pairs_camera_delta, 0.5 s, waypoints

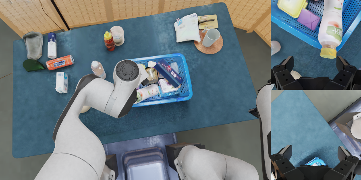R 450 42 687, 0 25 97, -52 83 -21, 85. L -46 5 855, -7 19 98, 59 80 -11, 78. Camera 1044, 0 -26 -97

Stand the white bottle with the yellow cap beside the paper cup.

R: position x=+0 y=+0 z=+0 rotation rx=+0.0 ry=+0.0 rz=+0.1 | L: position x=+41 y=+6 z=-12 rotation rx=-4.4 ry=+5.4 rz=+5.4 grip=+1
